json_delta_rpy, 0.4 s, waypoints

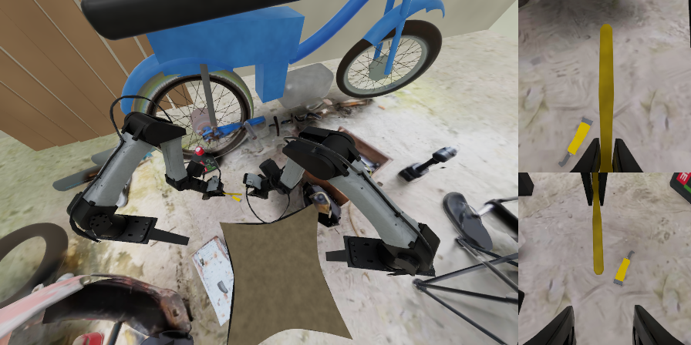R 237 27 251, -2 75 -66, 100 2 -1, 39. L 227 174 207, 2 -71 -70, -100 -5 2, 10. Camera -43 -76 937, 49 9 -87, 10 -99 -5

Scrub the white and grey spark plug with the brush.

{"right": {"position": {"x": -3.6, "y": 7.1, "z": -9.1}, "rotation": {"roll": 0.5, "pitch": 0.5, "yaw": 0.5}}, "left": {"grip": 0.00}}
